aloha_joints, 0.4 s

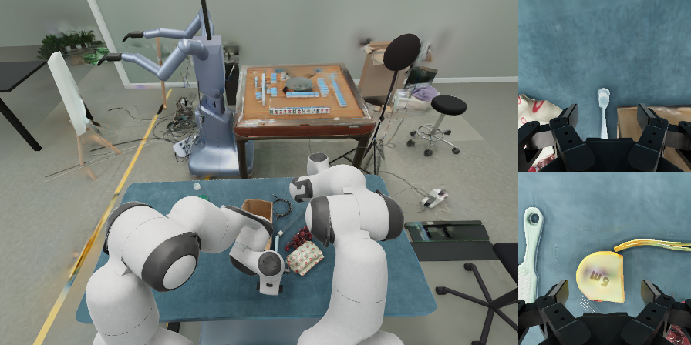R joints -1 32 -1 -109 -9 140 45, 632 -287 65, 0 -11 -99, -100 -9 1, 85. L joints -14 14 -26 -147 81 163 25, 329 -70 48, 35 -4 -94, 11 99 0, 68. Camera -117 -55 1086, 69 4 -72, 2 -100 -3
[-0.239, 0.236, -0.455, -2.567, 1.418, 2.848, 0.439, 0.80, -0.015, 0.552, -0.017, -1.895, -0.162, 2.442, 0.786, 1.00]

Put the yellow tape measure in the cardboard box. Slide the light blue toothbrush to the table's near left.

[-0.257, 0.325, -0.433, -2.509, 1.484, 2.825, 0.392, 0.80, -0.032, 0.624, -0.012, -1.867, -0.154, 2.501, 0.758, 1.00]
